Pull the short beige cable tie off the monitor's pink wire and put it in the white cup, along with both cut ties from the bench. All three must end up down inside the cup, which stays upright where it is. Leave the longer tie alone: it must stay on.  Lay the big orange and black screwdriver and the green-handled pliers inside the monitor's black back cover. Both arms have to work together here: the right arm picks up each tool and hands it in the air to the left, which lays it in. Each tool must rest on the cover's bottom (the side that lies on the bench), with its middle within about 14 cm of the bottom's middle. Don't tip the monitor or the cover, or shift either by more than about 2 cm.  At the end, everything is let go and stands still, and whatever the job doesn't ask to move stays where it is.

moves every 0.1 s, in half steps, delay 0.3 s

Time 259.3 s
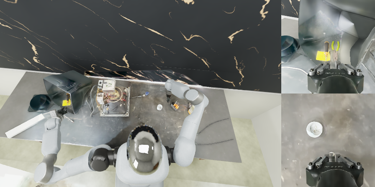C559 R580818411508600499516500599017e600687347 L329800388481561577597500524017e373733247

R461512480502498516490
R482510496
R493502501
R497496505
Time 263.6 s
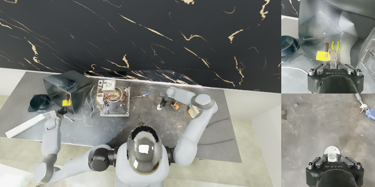C559 R561820400479598503515500599024e613689340 L329800388481561577597500524017e373733247

R511454501
R509478498
R506492501
R506500501
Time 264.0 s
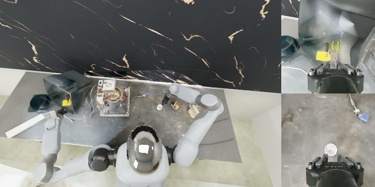C559 R564807401479598503515500599024e616682335 L329800388481561577597500524017e373733247

R504498499
R503498500
R504500502
hold
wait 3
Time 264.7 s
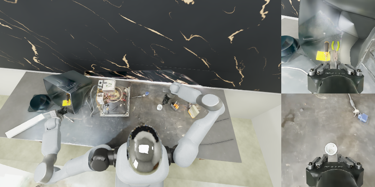C559 R564805400479598503515500599024e617681334 L329800388481561577597500524017e373733247

hold
hold
hold
hold
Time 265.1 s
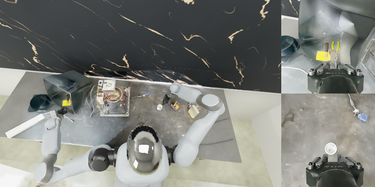C559 R564805400480598503515500599024e617681334 L329800388481561577597500524017e373733247

hold
hold
hold
hold
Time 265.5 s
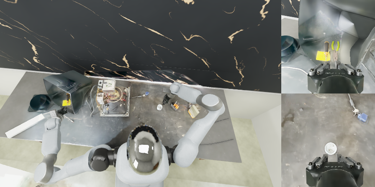C559 R564805401480598503515500599024e617681334 L329800388481561577597500524017e373733247

hold
hold
hold
hold
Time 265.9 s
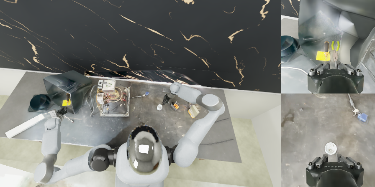C559 R564805401480598503515500599024e617681334 L329800388481561577597500524017e373733247

done
